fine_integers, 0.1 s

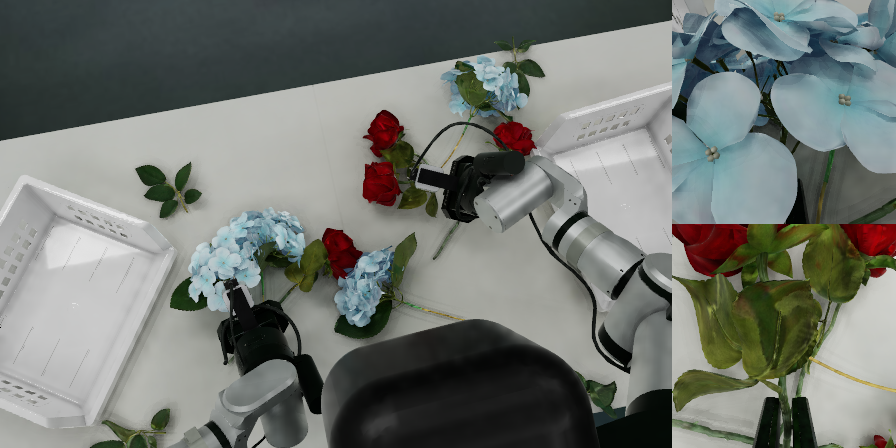R 470 -261 57, 40 16 -90, 84 -45 29, 6. L 340 154 52, 73 15 -67, 20 -98 -1, 3. Camera 138 42 1158, 28 -7 -96, -24 -97 0
46957,-26078,5663,25188,16035,6613,640,34028,15377,5217,-27793,-2791,-12316,348

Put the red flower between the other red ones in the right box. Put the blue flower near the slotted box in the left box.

47065,-26095,9608,25144,16075,6619,0,33965,15281,9065,-27818,-2812,-12306,0
